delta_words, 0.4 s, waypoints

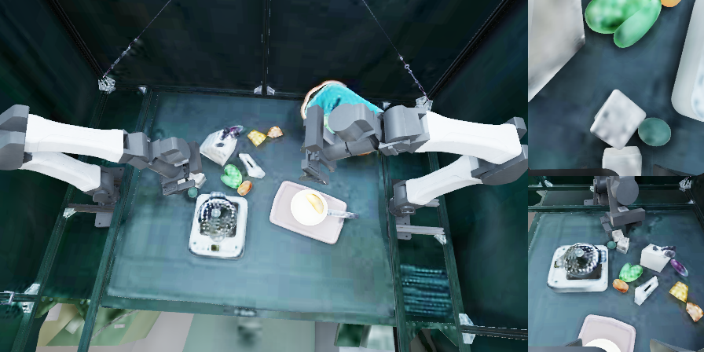R 112 684 323, -75 66 8, 10 -1 100, 74. L -262 919 368, 34 94 7, 20 1 -98, 71. Camera 945, 2 92 39, 100 -2 0

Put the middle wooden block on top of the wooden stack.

R right 0 L down 5 near 1 tipnear 1 cw 1 tipleft 1 open 1
